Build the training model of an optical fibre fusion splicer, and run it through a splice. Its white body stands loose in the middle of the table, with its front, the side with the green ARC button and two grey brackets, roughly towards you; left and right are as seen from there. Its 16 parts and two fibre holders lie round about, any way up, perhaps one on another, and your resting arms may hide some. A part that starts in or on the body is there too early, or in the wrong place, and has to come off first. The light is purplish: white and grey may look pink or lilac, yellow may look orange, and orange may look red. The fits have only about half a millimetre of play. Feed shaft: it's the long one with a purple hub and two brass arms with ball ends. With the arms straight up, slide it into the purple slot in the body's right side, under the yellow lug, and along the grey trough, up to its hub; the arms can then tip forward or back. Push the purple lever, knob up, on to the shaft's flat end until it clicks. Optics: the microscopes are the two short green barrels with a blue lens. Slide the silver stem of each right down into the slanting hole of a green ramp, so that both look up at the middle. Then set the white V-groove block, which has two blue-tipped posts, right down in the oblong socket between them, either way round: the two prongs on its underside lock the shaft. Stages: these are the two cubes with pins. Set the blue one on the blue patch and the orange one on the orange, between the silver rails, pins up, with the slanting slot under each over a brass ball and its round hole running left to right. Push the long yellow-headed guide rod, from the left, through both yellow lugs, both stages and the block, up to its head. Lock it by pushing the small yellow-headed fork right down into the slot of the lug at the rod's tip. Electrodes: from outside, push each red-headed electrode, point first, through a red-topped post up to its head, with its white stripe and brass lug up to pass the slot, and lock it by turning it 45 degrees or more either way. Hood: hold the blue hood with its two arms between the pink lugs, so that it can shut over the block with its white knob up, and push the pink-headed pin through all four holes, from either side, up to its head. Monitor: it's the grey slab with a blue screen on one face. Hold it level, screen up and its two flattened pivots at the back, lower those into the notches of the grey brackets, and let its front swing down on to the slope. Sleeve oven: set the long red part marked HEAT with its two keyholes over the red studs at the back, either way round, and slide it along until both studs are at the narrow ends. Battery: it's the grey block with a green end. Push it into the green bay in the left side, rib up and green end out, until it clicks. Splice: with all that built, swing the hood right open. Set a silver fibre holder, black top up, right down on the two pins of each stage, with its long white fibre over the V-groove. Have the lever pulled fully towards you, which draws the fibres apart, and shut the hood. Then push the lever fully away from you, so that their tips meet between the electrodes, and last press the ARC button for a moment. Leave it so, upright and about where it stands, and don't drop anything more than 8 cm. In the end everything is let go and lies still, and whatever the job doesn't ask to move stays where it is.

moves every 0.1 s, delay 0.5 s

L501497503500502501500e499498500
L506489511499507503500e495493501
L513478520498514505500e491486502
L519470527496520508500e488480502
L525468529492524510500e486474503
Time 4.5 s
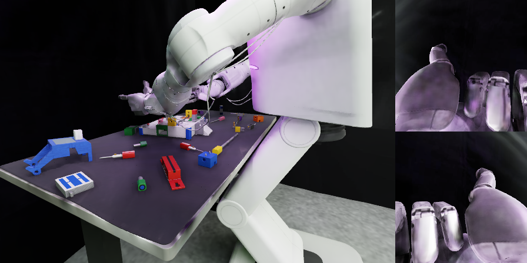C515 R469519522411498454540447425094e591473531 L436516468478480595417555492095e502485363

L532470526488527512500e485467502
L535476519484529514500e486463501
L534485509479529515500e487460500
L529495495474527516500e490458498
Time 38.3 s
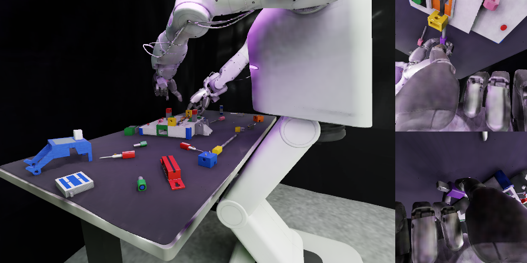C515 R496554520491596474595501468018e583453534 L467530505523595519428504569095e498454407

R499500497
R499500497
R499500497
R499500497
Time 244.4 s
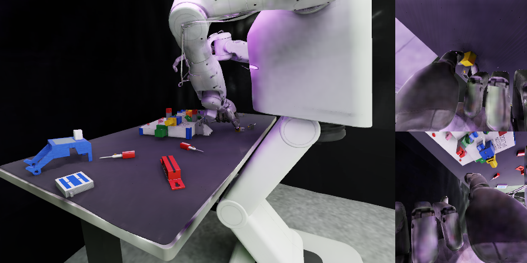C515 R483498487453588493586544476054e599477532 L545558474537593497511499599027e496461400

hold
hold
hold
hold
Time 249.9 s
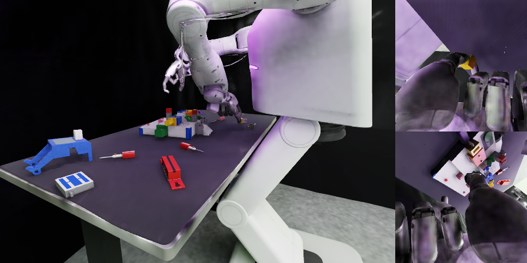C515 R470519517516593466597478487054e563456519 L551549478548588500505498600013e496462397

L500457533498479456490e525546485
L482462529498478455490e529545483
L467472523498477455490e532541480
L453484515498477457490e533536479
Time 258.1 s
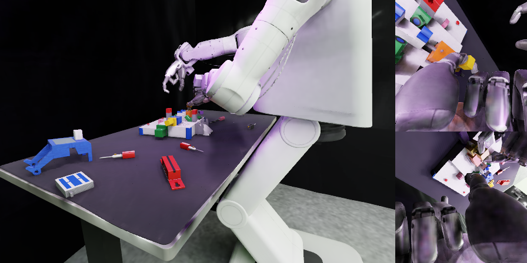C515 R470519517516593466597478487054e563456519 L488533498413537532532494594013e523507381

L500504500
L500504499
L500504500500500499490
L500504500
L500504500e494496499
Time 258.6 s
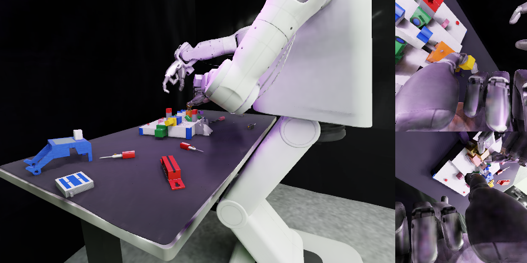C515 R470519517516593466597478487054e563456519 L488533498413537532532493594013e522507381

L500504500e493495499
L499503500
L500503500
L500504500
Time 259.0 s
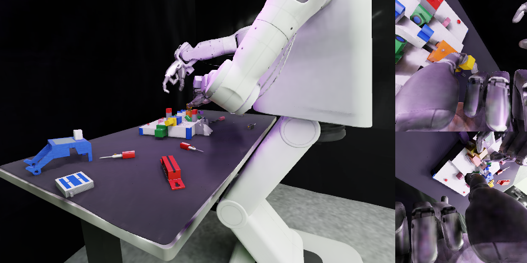C515 R470519517516593466597478487054e563456519 L488534498413538532532493594013e522507381

L500503500
hold
hold
hold
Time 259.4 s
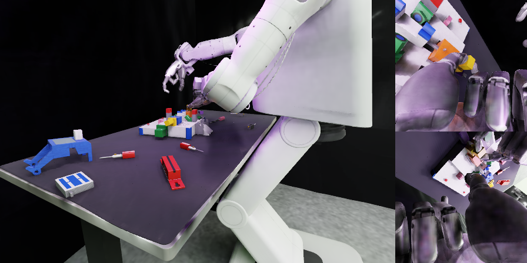C515 R470519517516593466597478487054e563456519 L488536498413538532532493594013e521506381

hold
L500501500501500500515
L500501500501500500515
L500500500500500500511
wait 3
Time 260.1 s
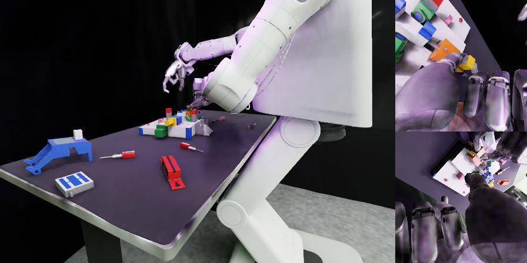C515 R470519517516593466597478487054e563456519 L488536498413537532532492594013e521506381

hold
L503495499
L506491497
L506489497
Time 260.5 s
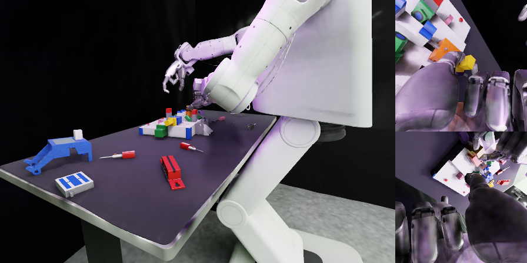C515 R470519517516593466597478487054e563456519 L488537498413538532532493594023e521506381

L506489497
L507489497
L505491497e492494497
L502496499e492494499
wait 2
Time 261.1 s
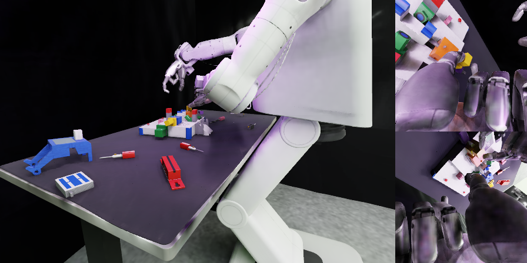C515 R470519517516593466597478487054e563456519 L490532497413538532532492594023e520506380

hold
hold
R501503506503500501500e501500502
R504513524511499502500e505499505
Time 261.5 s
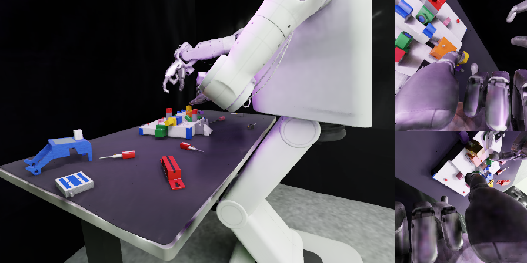C515 R470519517516593466597478487054e564456519 L492530496413538532532493595023e519504379

R508523548521499503500e508497509
R513527566528498505500e513495513
R520528577532495506500e518494516
R528527583533493505500e521494518
R535524579531490504500e523494518
R541522570528487504500e525493518
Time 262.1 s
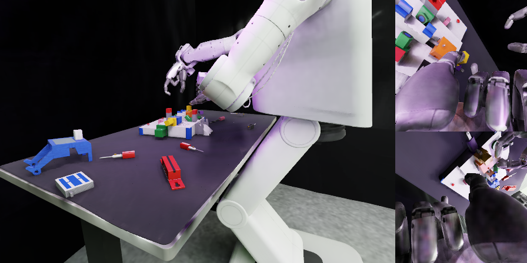C515 R472525527514598483597484485054e566456521 L492530496413538532532493594023e519504379

R546521558522486503500e525493516
R547520545516487501500e522494513
R544518532511489500500e519495510
R535514520506491500500e515497507
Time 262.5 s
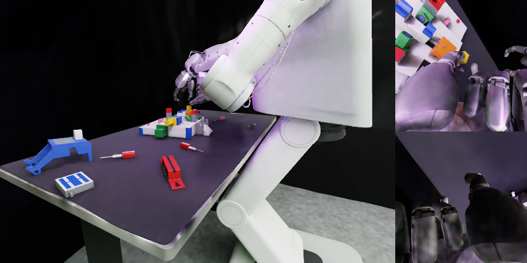C515 R483537562505595532600498492054e574453528 L492530496413538532532493594023e519504379

R522508510502495499500e509498504
R508502504e503499502
hold
hold
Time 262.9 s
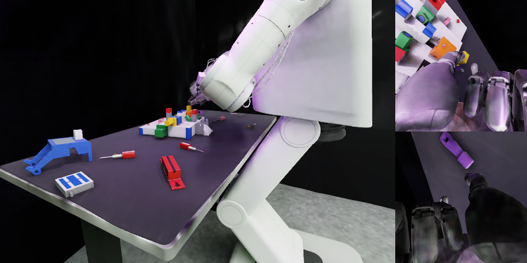C515 R502546582493583555599500512054e582451533 L492530496413538532532493594023e519504379

hold
hold
R499505501500500501480
R499509501500500501480
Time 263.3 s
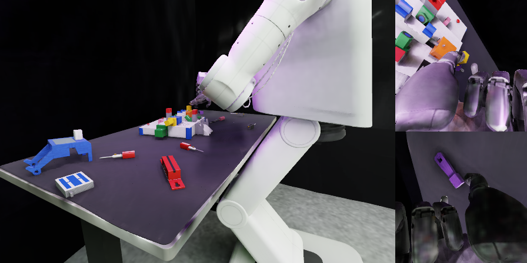C515 R507548584492582556599499516054e585451535 L492530496413538532532493594023e519504379

R499511501500500500493
R498509502
R499508501
R499507500
R499507500
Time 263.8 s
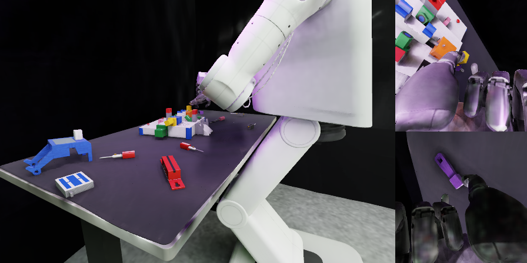C515 R507550585491582557599500516034e584452534 L492530496413538532532493594023e519504379

R499506500
R499505501
R499504501
R500504501
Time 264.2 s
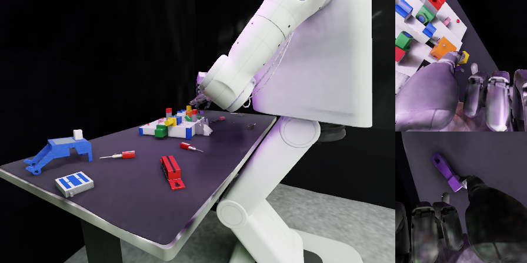C515 R507553586491582557599500516034e583456533 L492530496413538532532493594023e519504379

R500504501
R500504500
R499504500
R499504501
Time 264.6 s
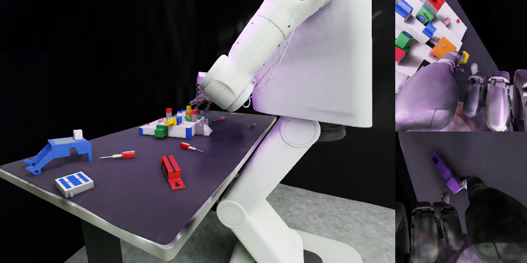C515 R506555586491582557599500516034e582458532 L492530496413538532532493594023e519504379

R500503500
R500503500
R500503501
R500503500
